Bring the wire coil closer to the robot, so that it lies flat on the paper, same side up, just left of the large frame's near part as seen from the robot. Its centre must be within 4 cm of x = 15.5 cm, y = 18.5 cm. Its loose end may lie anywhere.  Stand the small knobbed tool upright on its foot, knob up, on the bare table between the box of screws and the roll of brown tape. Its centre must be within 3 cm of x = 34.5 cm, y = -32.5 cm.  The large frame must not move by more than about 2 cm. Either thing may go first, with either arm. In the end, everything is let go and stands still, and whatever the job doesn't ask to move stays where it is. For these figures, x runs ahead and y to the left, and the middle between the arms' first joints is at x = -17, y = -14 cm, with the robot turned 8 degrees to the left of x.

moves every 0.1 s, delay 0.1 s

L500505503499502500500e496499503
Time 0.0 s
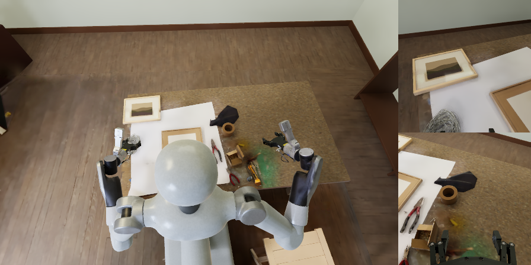C561 R590767394465558574589497545070e599770280 L399798402515557581598500482069e403787278

L500519509495506501500e487495511
L497535514491510503500e477490521
L490544513488512504500e471485526
L480545507486511505500e470482526
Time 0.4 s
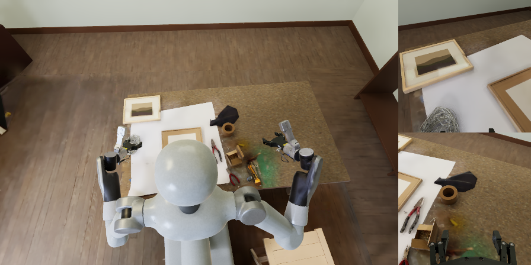C561 R590767394465558574589497545070e599770280 L399808405522565573596500471069e397784282

L474537502487508506500e474482522
L479523499491504504500e483487514
L490509500496501502500e493494506
L497501501
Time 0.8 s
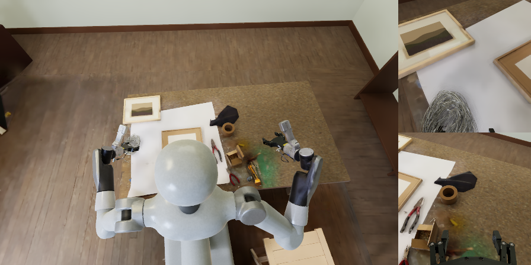C561 R590767394465558574589497545070e599770280 L391821406525576560592500462069e389779290

hold
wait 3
L502509503
L504518507
L507522510
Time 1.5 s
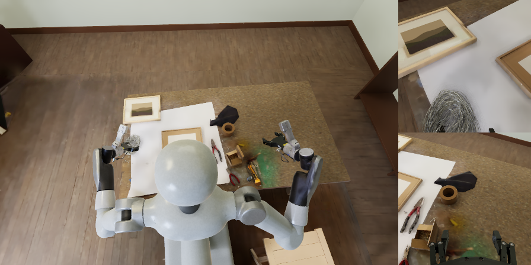C561 R590767394465558574589497545070e599770280 L391824407524577559592500462069e389779291

L507521510
L506520510
L506521510
L504515507
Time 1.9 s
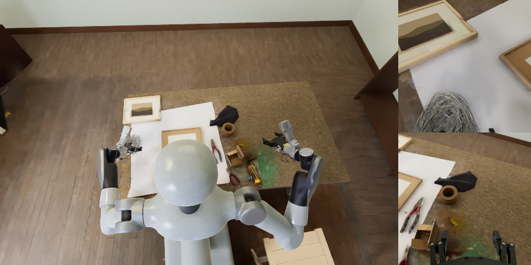C561 R590767394465558574589497545070e599770280 L393832410524577559592500462069e392781294

L504509504
L501503503501500500460
L502501502501500500460
L501500501500500500460
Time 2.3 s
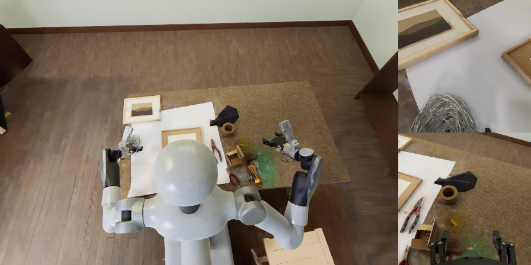C561 R590767394465558574589497545070e599770280 L393836412524577559592500462048e394782296

L501500500500500499462
L501500500500500499473
L500500500500500500481
L500500500500500500481
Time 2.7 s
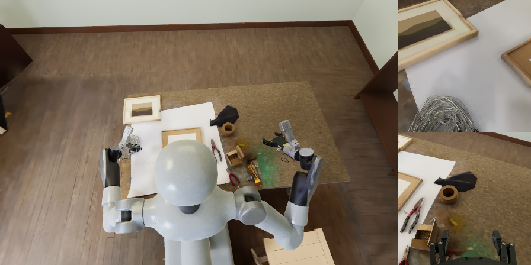C561 R590767394465558574589497545070e599770280 L394836412524577559592500462020e394782296

L500500500500500500481
L501494499
L502488498
L508472489
L515459480
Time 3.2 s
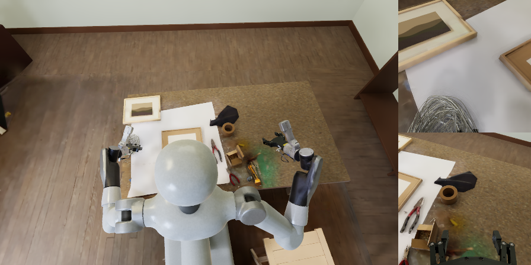C561 R590767394465558574589497545070e599770280 L395832411524577559593500462019e393781295

L511473486
L503492496
hold
hold
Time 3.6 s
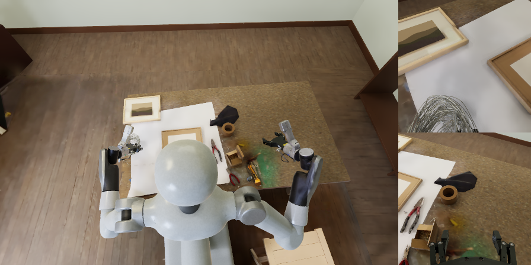C561 R590767394465558574589497545070e599770280 L398824406524577559592500462019e392781290

hold
L508498490
L517498479
L521500474
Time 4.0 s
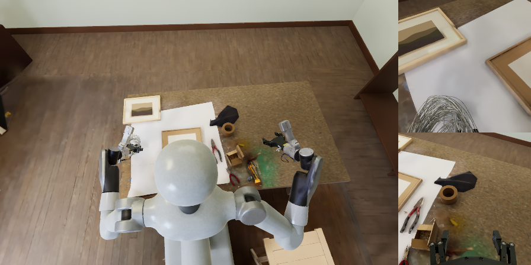C561 R590767394465558574589497545070e599770280 L400823404524577559592501462019e393782288

L521500473
L521500474
L521500474
L521501474
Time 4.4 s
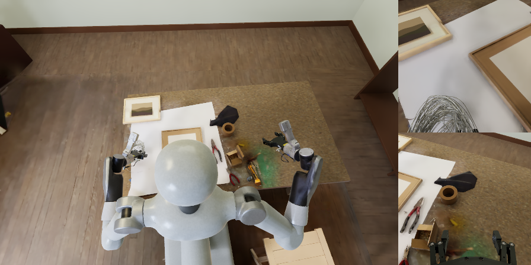C561 R590767394465558574589497545070e599770280 L408823393524577559592500462019e396783277

L520502474
L520503473
L520504473
L519509475
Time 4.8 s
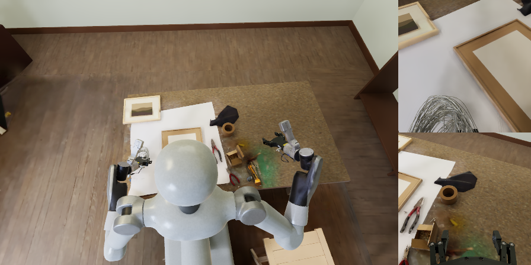C561 R590767394465558574589497545070e599770280 L415823384524577560592500462019e400784268

L517514477
L512523485
L507530493
L503523497
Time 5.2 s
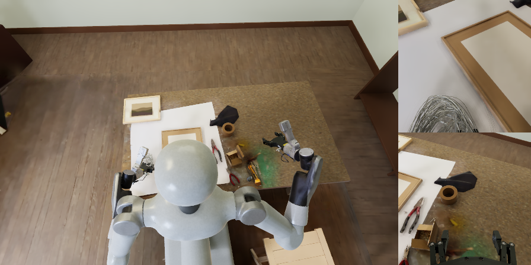C561 R590767394465558574589497545070e599770280 L421830376524576560592500462019e407783259

L502513498
L501505500500500500528
L501502500500500500528
L501500500500500500523
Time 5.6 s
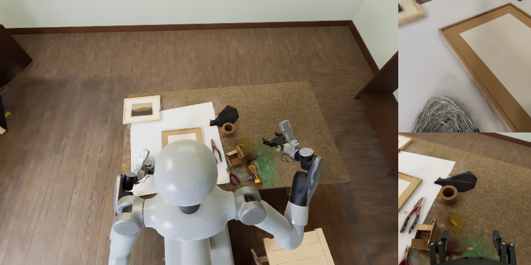C561 R590767394465558574589497545070e599770280 L422835375524577559592500462031e408784258

L501500500500500500507
hold
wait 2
L498485494
L495470488
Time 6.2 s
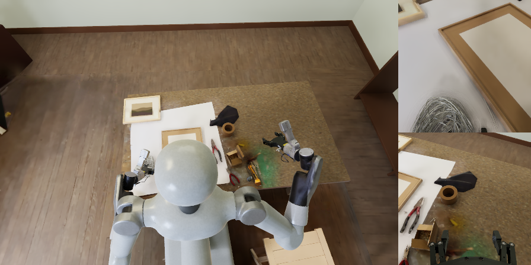C561 R590767394465558574589497545070e599770280 L422834375524577559593500462046e408783257

L492456482504500499500
L490450479508500497500
L493471486505500498500
L496493494
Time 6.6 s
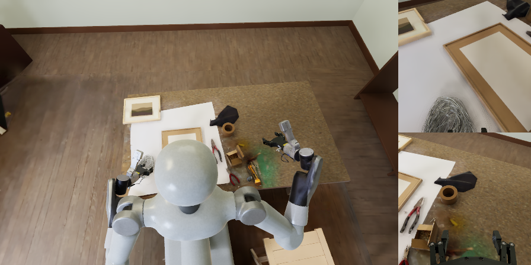C561 R590767394465558574589497545070e599770280 L419818369527572564592500462046e407779250

hold
hold
hold
R498508498498499498500e501498497
R492531491493495492500e505491490
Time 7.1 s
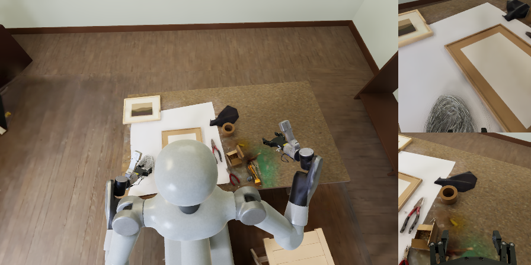C561 R590768394465558573589497545070e599769279 L419817368526572564593500462046e407778248

R485559479486489486500e509481482
R480580463481483482500e512473478
R477589447478479482500e513467477
R477588433476477484500e513465479
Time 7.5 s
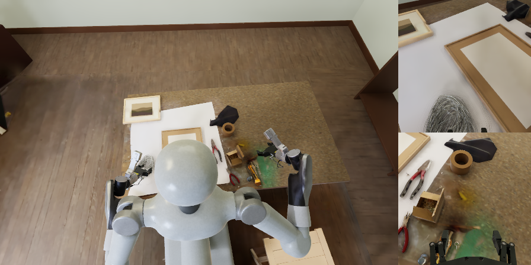C561 R584792384467578554578490562070e602762273 L419817368527572564593500462046e407778248

R480577428478477487500e512466484
R484558434482481491500e509472489
R490535455488488495500e505481494
R496514480495495498500e503492498
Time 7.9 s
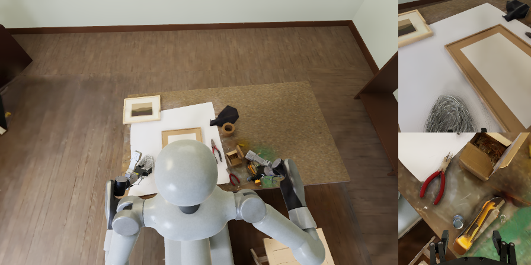C561 R576820359471593522556498583070e606751267 L419817368527572564593500462046e407778248

R499503495
hold
hold
hold
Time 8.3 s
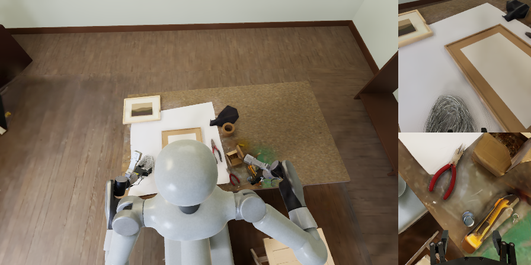C561 R575822356471594518554500584070e607749267 L419817368527572564593500462046e407778248

hold
R497505501500494500463
R493510503500487500463
R496507503500491500474
R497507503500491500492e512486517
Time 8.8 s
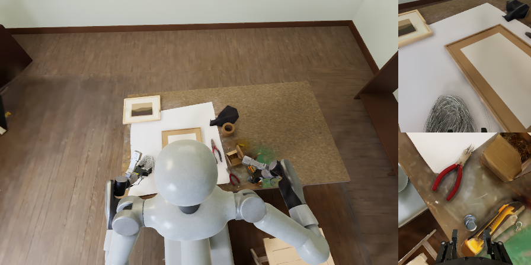C561 R574824356469594515545500589038e609747270 L419817368527572564593500462046e407778248

R495510503500487500500e514482523
R498509500499491499500
R498509500499493500500
R496512501499490500500
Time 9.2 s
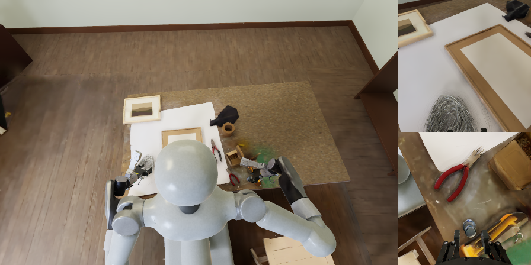C561 R572827357467594511532500595034e612743276 L419817368527572564593500462046e407778248

R497507502500493500500
R498507502
R498512502e503495509
R499508501e503495509
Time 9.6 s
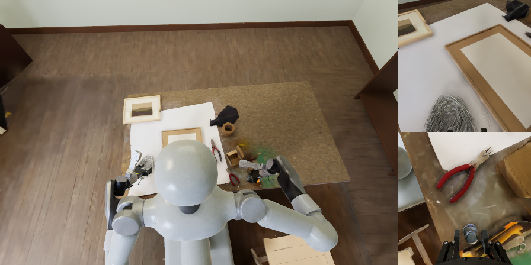C561 R571831358467594509525500597034e614742280 L419817368527572564593500462046e407778248

R501505499
R500506499
R500504500500500500465
R500501501500500500465
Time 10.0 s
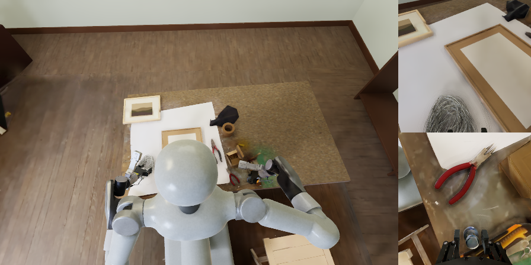C561 R571834358467594508525500597028e615741282 L419817368527572564593500462046e407778248

R500499502500500500478
R500500501500500500481
R500500501500500500481
R500500501500500500481
R500494501
R500488501
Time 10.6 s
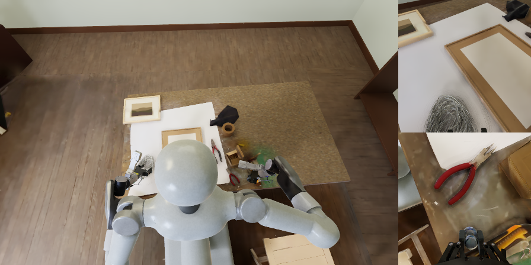C561 R571834358467594508525500597020e614741282 L419817368527572564593500462046e407778248

R496471507502506504490
R493457513503511508490
R490452519504513509490
R488454523504514508490
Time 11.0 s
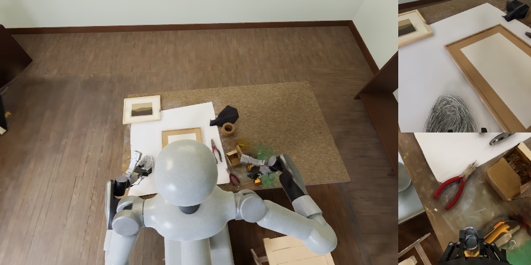C561 R569821362461591514535500594020e613743278 L419817368527572564593500462046e407778248

R486455527505513508490
R486456529505512509490e500503505
R491473518503507505490e502498505
R499492506
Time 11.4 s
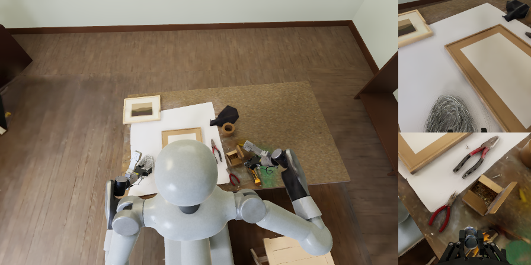C561 R564804372455585526552501586020e612746277 L419817368527572564593500462046e407778248

hold
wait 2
R498499502501500501490e499502500
R495499506502502503490e499504501
R492500512502504505490e499507503
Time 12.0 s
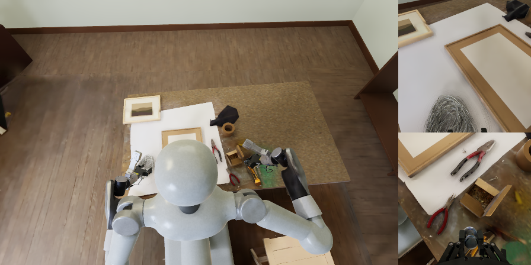C561 R563803373454584528553500585020e612746278 L419817368527572564593500462046e407778248

R488500518503506506490e498510507
R485500525504508508490e498513510
R482500528504509510490e497516513
R480500531503510511490e496518516
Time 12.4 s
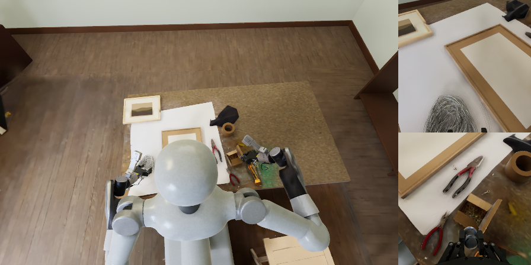C561 R558803382449578537561502579020e611750281 L419817368527572564593500462046e407778248

R478499534502510511490e496518520
R477500536502511510490e495518523
R477501537501512509490e494518525
R476504535499511509490e493517528
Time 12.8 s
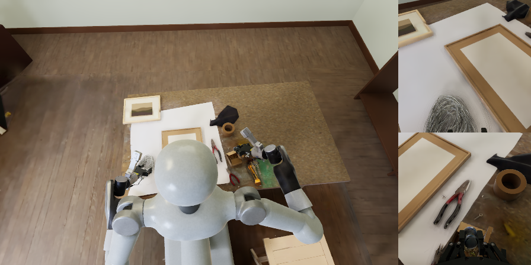C561 R550804396445569548572510568020e610757288 L419817368527572564593500462046e407778248

R476505534498511507490e493514531
R476507532496510505490e493511533
R476509528495509503490e492509534
R479511526495509500490e492506534
